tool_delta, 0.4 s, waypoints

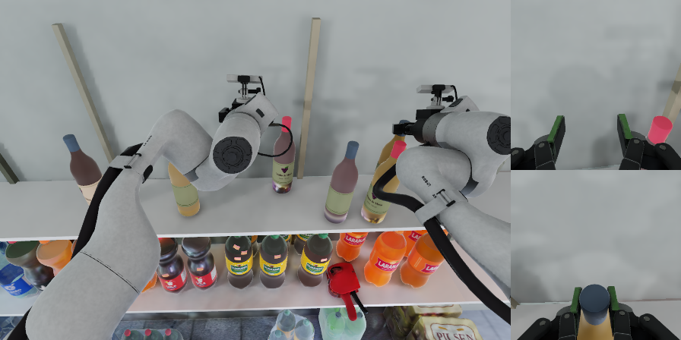R 438 440 716, -3 48 88, 100 0 3, 28. L -24 371 714, 6 24 97, 100 -1 -6, 60. Camera 710, -1 64 77, 100 1 0

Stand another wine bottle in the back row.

R542435497499507500472 L493451488529501494501
